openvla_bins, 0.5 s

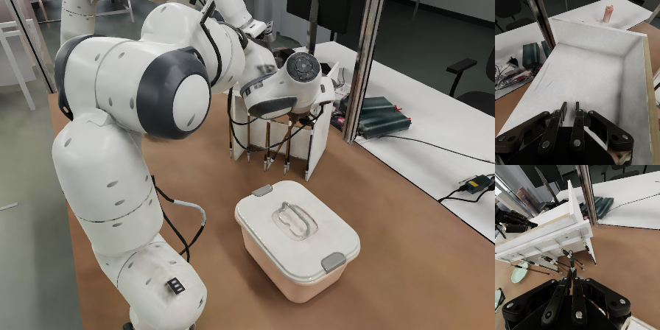R 147 -141 1062, 10 17 98, 82 55 -18, 7. L 95 -319 1288, 52 71 47, -12 61 -79, 23. Camera 878, -1 -79 -62

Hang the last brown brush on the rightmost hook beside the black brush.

144 140 148 124 146 94 0 128 128 128 128 128 128 67
